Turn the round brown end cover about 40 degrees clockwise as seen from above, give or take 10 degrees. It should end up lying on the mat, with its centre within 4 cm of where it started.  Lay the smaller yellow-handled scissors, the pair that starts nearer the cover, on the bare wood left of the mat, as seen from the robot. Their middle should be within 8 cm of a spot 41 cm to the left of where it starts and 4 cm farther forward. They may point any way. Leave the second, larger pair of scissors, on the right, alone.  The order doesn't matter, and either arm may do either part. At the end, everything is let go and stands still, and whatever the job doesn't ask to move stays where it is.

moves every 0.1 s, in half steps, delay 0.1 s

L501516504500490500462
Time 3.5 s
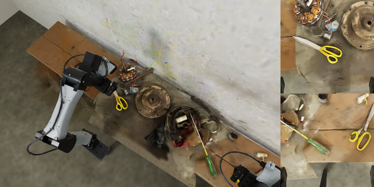C566 R604686245526589538582501442098 L461686348528589536580499440098

L500534510498482501462
L501558516496466501480
L500568522497456499500
L499570527502448499500
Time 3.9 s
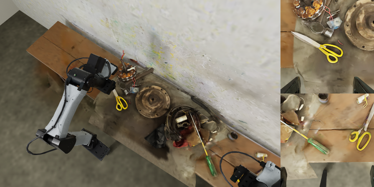C566 R604686245526589538582501442098 L462694349523591534584498446061

L497570531505442497500
L498566536507440495500
L497566538508440497500
L497566538506438498500
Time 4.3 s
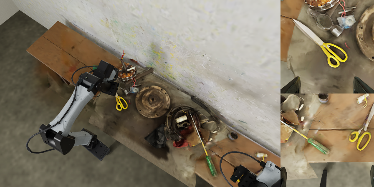C566 R604686245526589538582501442098 L462708352513592536595499469061

L497572538504438499500
L499580537502438499500
L497582534502438499500
L495582532503440501500
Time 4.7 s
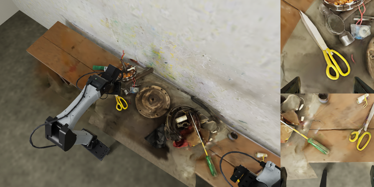C566 R604686245526589538582501442098 L462720356502593537600499496061

L496582529501440502500
L495580525501440502500
L495574521501444502500
L493558515502454503500
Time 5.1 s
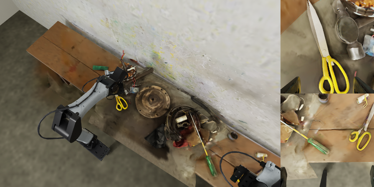C566 R604686245526589538582501442098 L462734360492594534597500523061

L491548508502466503500
L491542504502476503500
L489540498501482504500
L489536498499486506500
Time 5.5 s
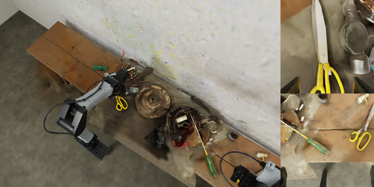C566 R604686245526589538582501442098 L462741362488593534592498538061

L491530497500490507500
L491528497500492507500
L489526495498492508500
L488528494497492507500
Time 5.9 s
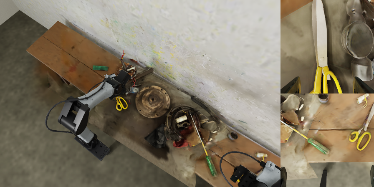C566 R604686245526589538582501442098 L462745363487593534591498542061

L488528494496492508500
L487522492496494508500
L487516492497496509500
L486512490498498508500
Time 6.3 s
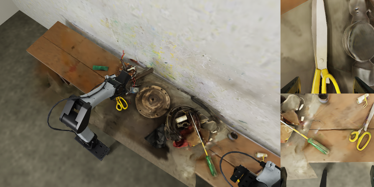C566 R604686245526589538582501442098 L463747363486593533590497545061

L486510490498498508500
L487510487497498509500
L488506489497498509500
L489506491496498508500
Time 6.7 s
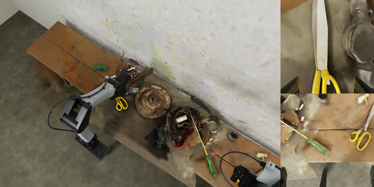C566 R604686245526589538582501442098 L462748363485593534589498545061

L490506492496498505500
L493506493
L494504495
L497504495
